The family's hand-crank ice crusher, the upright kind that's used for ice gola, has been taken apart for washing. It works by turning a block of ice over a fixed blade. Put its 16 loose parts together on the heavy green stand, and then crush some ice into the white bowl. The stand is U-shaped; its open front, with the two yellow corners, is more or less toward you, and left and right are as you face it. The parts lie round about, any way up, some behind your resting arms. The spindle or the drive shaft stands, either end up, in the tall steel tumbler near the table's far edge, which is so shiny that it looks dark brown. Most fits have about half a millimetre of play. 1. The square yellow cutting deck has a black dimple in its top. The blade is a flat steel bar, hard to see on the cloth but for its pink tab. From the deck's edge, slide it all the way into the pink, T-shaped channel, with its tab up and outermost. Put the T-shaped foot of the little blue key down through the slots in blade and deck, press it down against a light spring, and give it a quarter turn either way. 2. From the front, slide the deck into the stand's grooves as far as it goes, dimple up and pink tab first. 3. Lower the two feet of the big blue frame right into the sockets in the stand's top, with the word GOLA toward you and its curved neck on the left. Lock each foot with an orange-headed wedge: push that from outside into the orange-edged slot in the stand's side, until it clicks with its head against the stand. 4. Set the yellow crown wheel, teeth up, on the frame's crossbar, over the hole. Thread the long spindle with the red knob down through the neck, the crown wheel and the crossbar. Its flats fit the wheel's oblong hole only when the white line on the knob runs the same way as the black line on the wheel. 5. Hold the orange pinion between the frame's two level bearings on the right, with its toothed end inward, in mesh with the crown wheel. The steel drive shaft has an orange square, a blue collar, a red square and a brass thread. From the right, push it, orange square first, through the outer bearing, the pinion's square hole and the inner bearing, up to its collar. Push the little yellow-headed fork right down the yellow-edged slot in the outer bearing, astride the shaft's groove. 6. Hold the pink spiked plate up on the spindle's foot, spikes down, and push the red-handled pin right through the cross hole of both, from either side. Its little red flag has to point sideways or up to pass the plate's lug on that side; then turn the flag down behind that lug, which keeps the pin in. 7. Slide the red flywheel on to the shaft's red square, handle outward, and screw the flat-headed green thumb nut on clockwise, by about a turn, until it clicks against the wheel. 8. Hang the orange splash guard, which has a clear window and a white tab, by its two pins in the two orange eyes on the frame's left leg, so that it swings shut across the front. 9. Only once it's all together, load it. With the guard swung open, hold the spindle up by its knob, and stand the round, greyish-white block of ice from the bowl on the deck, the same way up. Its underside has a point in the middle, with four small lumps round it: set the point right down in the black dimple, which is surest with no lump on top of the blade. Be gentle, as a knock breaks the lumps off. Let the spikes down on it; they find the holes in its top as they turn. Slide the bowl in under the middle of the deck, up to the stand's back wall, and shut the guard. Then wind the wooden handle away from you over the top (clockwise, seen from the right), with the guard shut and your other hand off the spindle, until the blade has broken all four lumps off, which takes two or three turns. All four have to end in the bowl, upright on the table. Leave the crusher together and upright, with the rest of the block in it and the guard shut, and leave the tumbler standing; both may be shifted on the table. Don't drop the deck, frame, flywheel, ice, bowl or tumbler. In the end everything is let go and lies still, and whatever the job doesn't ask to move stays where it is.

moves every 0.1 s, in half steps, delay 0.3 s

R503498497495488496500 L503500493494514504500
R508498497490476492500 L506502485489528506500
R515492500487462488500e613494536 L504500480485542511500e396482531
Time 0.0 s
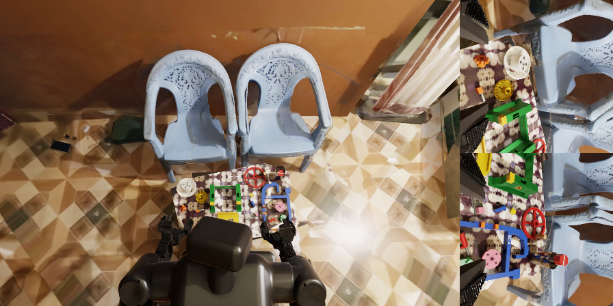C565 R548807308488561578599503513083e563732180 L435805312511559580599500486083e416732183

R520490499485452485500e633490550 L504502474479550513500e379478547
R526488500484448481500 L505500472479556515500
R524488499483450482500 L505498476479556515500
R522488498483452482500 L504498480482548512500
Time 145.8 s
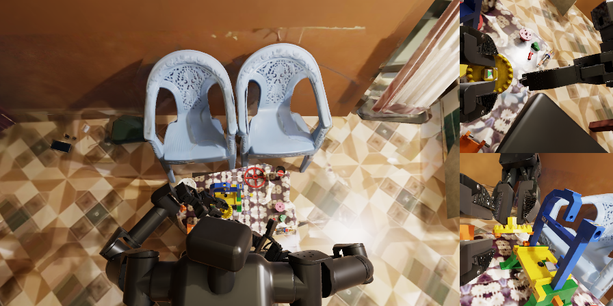C565 R494806304429535561550586508028e607737253 L490805314568571482438543434022e393752261

R494504508
R498502506501500498472
R501502503501500498472
R501500503500500500480
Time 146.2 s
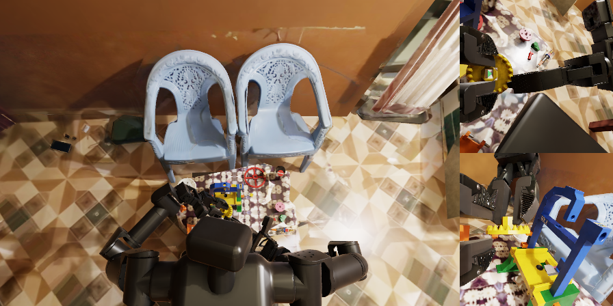C565 R491807307429535561550586508028e604740255 L490805314568571482438543434022e393752261

R501500503500500500488
R499500502500500500488
R501500503500500500488
hold
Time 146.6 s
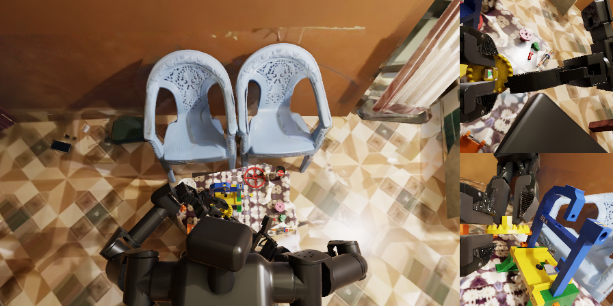C565 R491808308430536561550586508014e604740256 L490805314568571482438543434022e393752261

hold
hold
hold
L500500500500500500516
L500500500500500500516
L500500500500500500514
L500500500500500500507
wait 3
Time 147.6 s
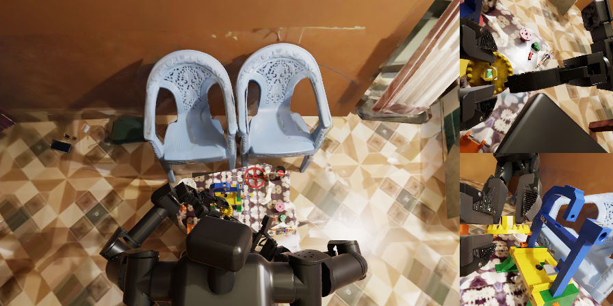C565 R491808308430536561550586508014e604740256 L490805314568571482438543434035e393752261

hold
L486486503
L469470507
L450466512
L443470511
L435482506
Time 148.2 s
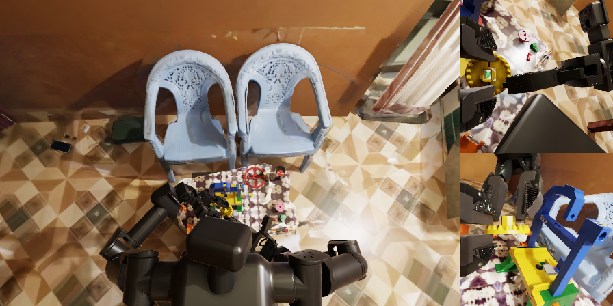C565 R491808308430536561550586508014e604740256 L489803314569570481438543434036e392751261

L428492503
L416500500
L409504499
L425506499
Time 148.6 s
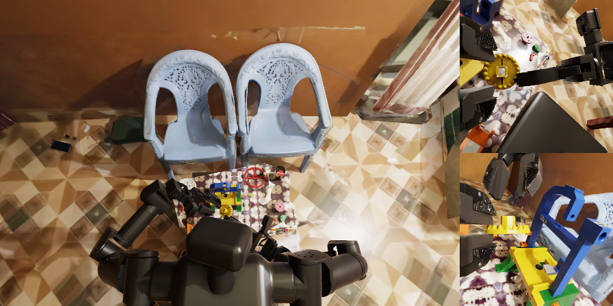C565 R491808308430536561550586508014e604740256 L479797316569570482438544434036e386746260

L444506501
R496496505503508510490 L470502500
R493490512502516520490 L485504500
R488488513500526530490 L494502500
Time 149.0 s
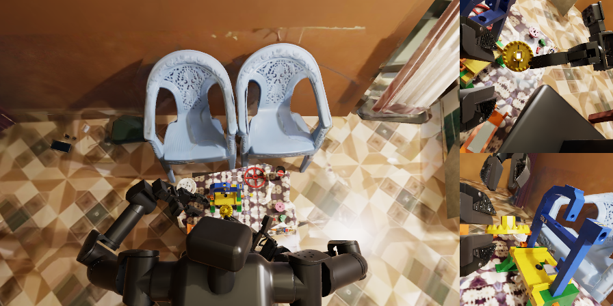C565 R491808308430536561550586508014e604740256 L465797316569570482438543434036e379740258

R490486520502532538490 L494502500
R486486518501534539490 L494502500
R490486520502534538490 L494502500
R489484521502534538490 L494502500
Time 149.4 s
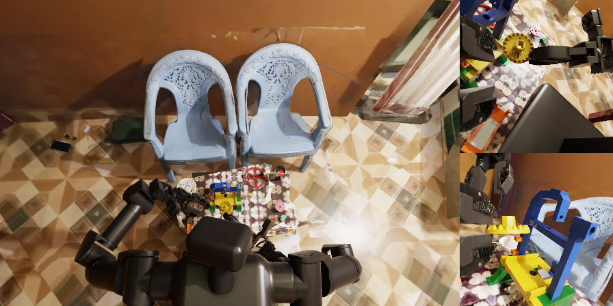C565 R490805311434522572536593504014e599746252 L463797316569570482438543434036e378739257

R491486522502532538490 L494502500
R493490521500522526490 L496502498
R497496518499514513490e468516472
R498498516500506504490e483508484
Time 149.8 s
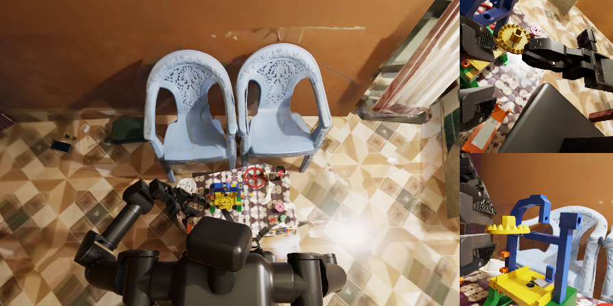C565 R487801316449504586508600500014e587756245 L463798316569570482438543434036e378739257

R497500512
R501502509
R498500504
hold
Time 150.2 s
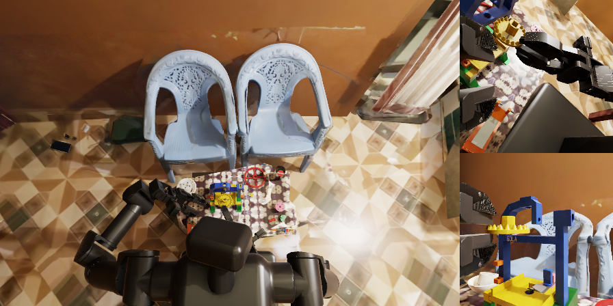C565 R487800320456500590499600500014e580759240 L462798315569570482438543434036e378739257

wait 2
R496500505
R494500510498500499490
R496500509
R498496510
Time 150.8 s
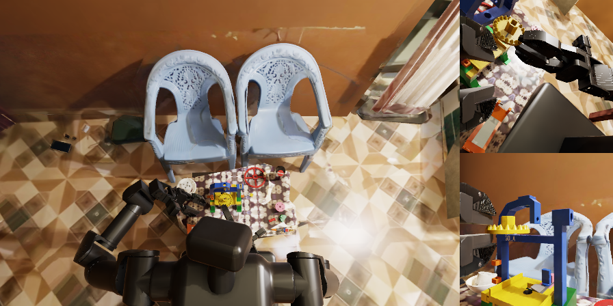C565 R487800320456500590500600500014e580759241 L462798315568571482438543434036e378739257

R499498513
R499498513
R499498513
R498500514
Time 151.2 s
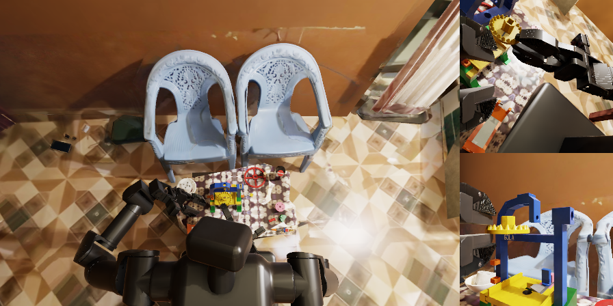C565 R486800322456501590500600499014e580760242 L462798315568571482438543434036e378739257

R498498514
R499500513
R499500513
R499500513
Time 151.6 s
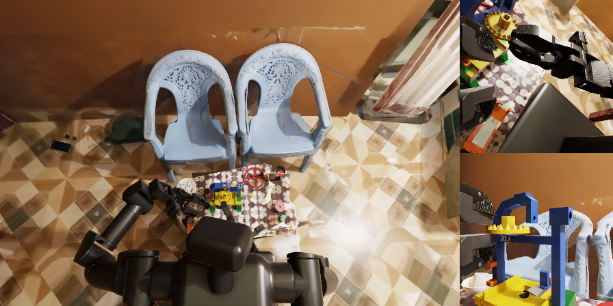C565 R486800325456501590500600499014e580760243 L462798315568571482438543434036e378739257

R498500514
R498500514
R501500513
R501500513
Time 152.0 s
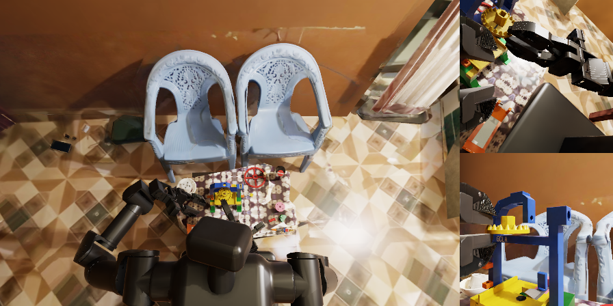C565 R486800327456501590500600499014e580760244 L462798315568571482438543434036e378739257

R501500513
R499498513
R499500513
R498500514
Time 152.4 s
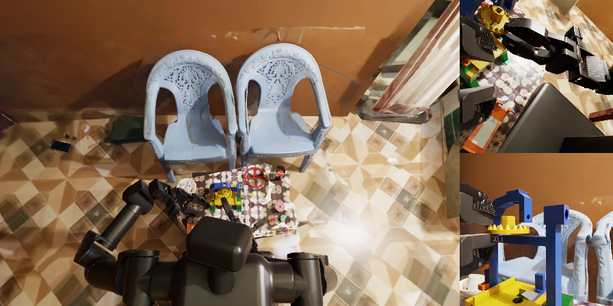C565 R486800330456501590500600499014e579760245 L462798315568571482438543434036e378739257

R500500515
R498498514
R499500513e495502496
R499500513e495502496
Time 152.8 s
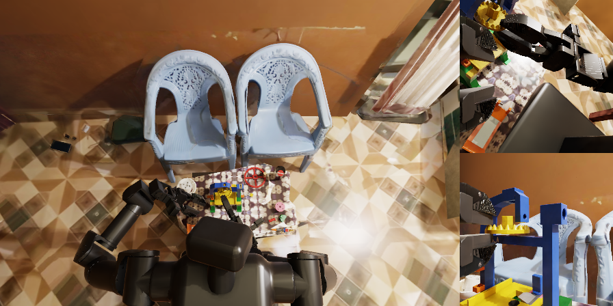C565 R486800332456501590500600499014e579760247 L462798315568571482438543434036e378739257

R501502507
hold
hold
hold
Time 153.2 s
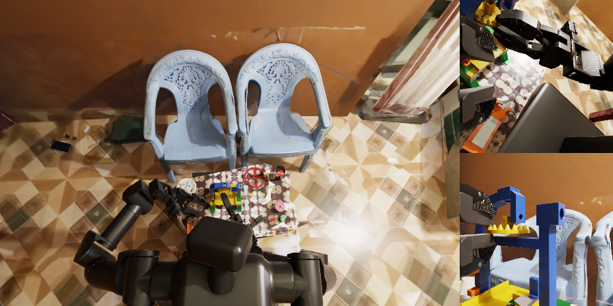C565 R486800335456501590500600499014e579760247 L462798315568571482438543434036e378739257

R501502498498502499490
R503502497
R502502496
R501504498
hold
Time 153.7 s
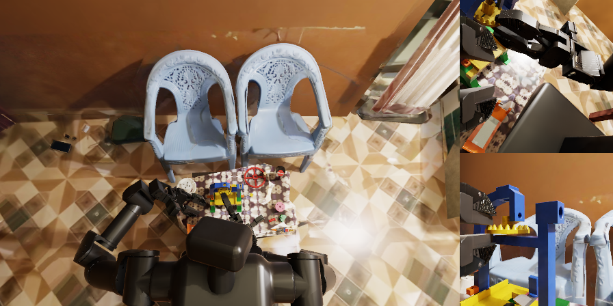C565 R486801335457501590500600498014e578760247 L462798315568571482438543434036e378739257

hold
hold
hold
R500500500500502500515
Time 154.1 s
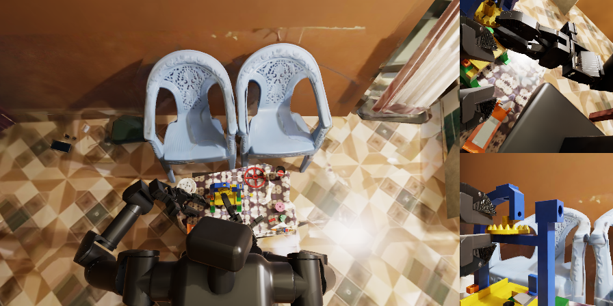C565 R486801335457501590500600499014e578760247 L462798315568571482438543434036e378739257

R500500500500500500515
R500500500500500500513
R502500501501500498506
hold
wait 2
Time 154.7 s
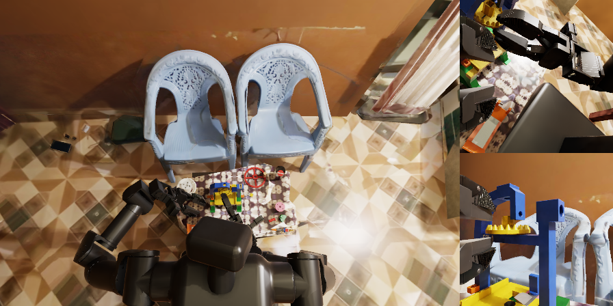C565 R486801335457502590500600498026e578760246 L462798315568571482438543434036e378739257

hold
R508500486
R513500473
R517502459
R518500457
R514500467
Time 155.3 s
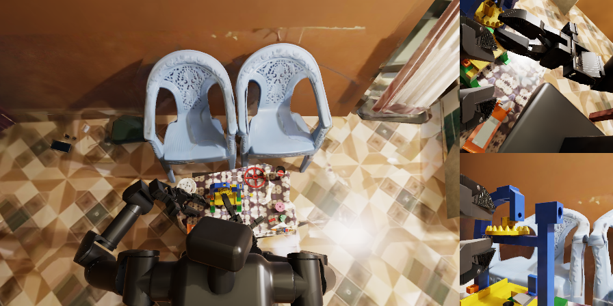C565 R487801334458501591501600499027e579760246 L462798315568571482438543434036e378739257

R510500476
R505500487
R502502494
hold
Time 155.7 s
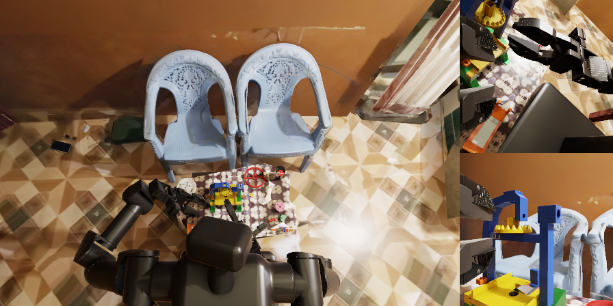C565 R490801327457501590501600499027e582759242 L462798315568571482438543434036e378739257

hold
R512496498510488502500
R522492498518474503500
R543492507528460501505
R546484508536452502505
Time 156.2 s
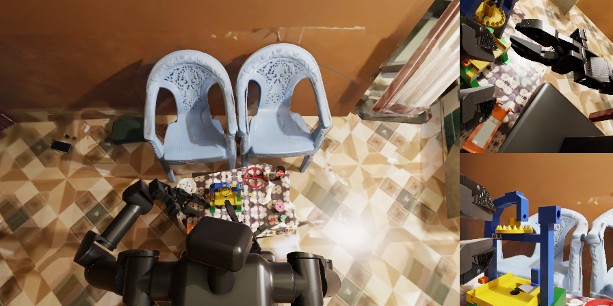C565 R490801326456500590500600500027e583758242 L462798315568571482438543434036e378739257

R556488512539450499500
R553490509538448496500
R555492509539448490500
R556490510538450487500e508474560
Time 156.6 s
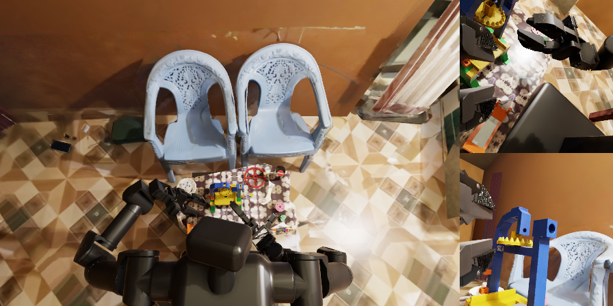C565 R497797325432481571494598521031e593751250 L462798315568571482438543434036e378739257

R556490512537452483500e502476559
R557490515538454481500
R554486516538452481508
R551488512537452478508
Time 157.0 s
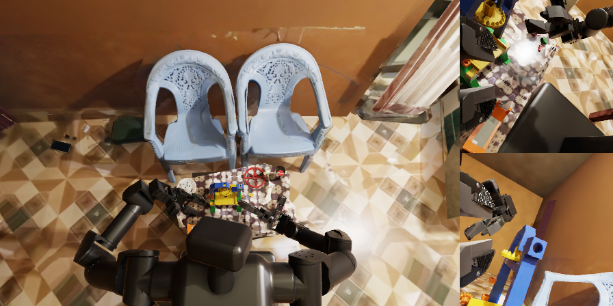C565 R506795324410470533486589543031e597745263 L462798315568571482438543434036e378739257

R551488517538454477506
R551490517538456477500
R545492521539458475500
R544496525542458472500
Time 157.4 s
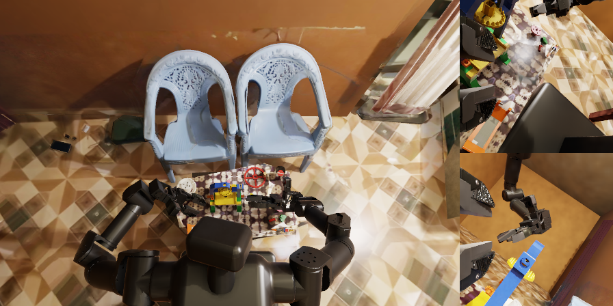C565 R517792324402480491479577560038e595739276 L462798315568571482438543434036e378739257

R542498528543460470500
R541502532542462467500
R535502532536470471507
R525502528530476475507
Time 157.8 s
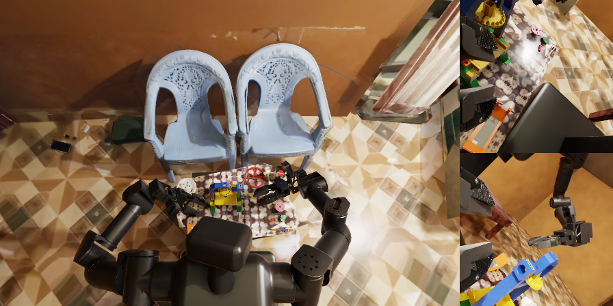C565 R527792327409506459472563572039e591732288 L462798315568571482438543434036e378739257

R521506522525480480515
R518504520523482481511
R523508529532480474508
R530508536542474466500
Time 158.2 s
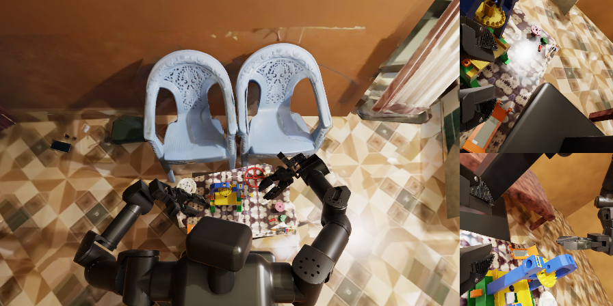C565 R534794332423535446467551579045e590724295 L462798315568571482438543434036e378739257

R533506540546474463500
R532506537544474462500
R533508535544476462500
R530506536546480461500
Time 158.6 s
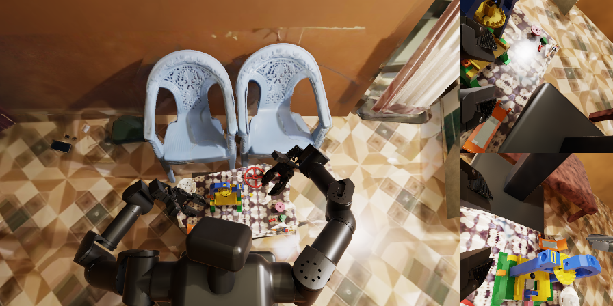C565 R540797340446567449464536586054e593715298 L462798315568571482438543434036e378739257

R531506534548484461500
R529506534548484463500
R528508531548486463500
R528508531550488462500e521492481
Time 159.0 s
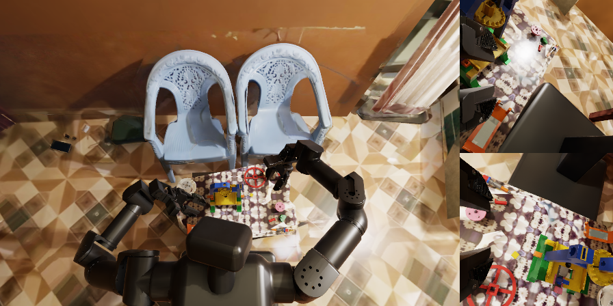C565 R548800347472590468460520590054e597705297 L462798315568571482438543434036e378739257

R527508528549490464500e516504483
R522512524550492467500
R522514520543492470500
R520516510535494473500
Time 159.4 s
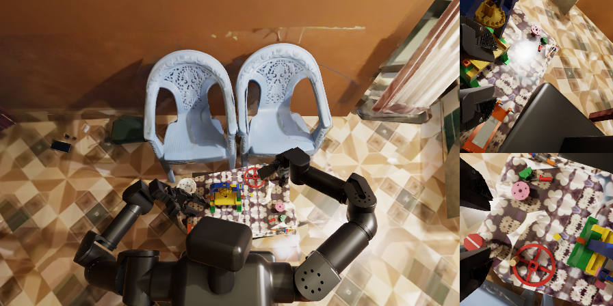C565 R556801357502600503455498589054e602700294 L462798315568571482438543434036e378739257

R513512510525496480500
R508512501516498487500
R504506500509498495500
R500504496
